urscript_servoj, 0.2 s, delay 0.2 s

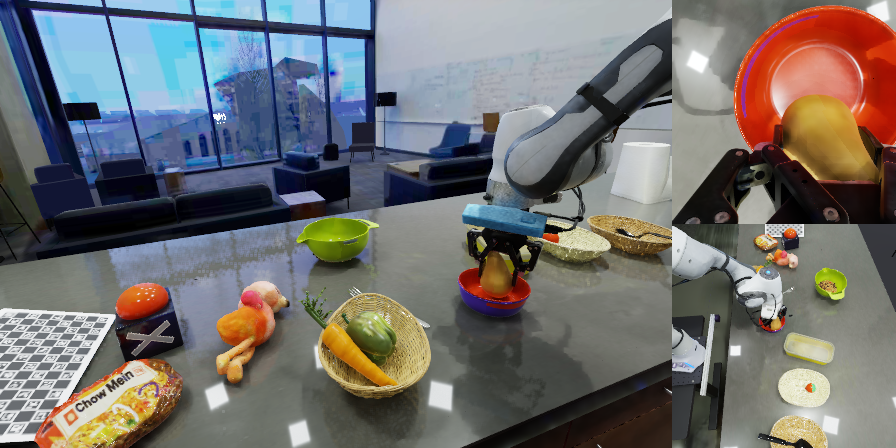R joints 12 -1 -2 -143 1 143 70, 461 82 54, 0 0 -100, 87 49 0, 61. Camera 2 608 421, 88 -31 -35, -35 -93 -5
servoj([0.2097, -0.0259, -0.0293, -2.4993, 0.0091, 2.4998, 1.2234])
rq_move(73)

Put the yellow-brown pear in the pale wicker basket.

servoj([0.2049, -0.0817, -0.0254, -2.4613, 0.0142, 2.3942, 1.2316])
rq_move(191)
